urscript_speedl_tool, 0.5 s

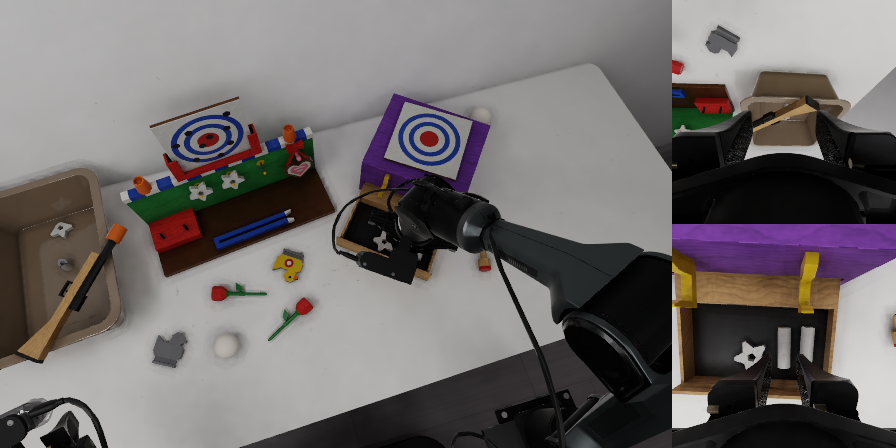R 127 707 267, 6 98 17, 94 0 -35, 25. L -343 558 -34, -30 79 54, -89 -2 -45, 55. Camera 767, 0 92 39, 100 0 0

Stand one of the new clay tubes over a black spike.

speedl(in_tool([0.000, 0.000, 0.031, 0.00, 0.00, 0.00]), a=5) # right
rq_move(195) # right
speedl(in_tool([0.000, 0.000, 0.000, 0.00, 0.00, 0.00]), a=5) # left
rq_move(112) # left
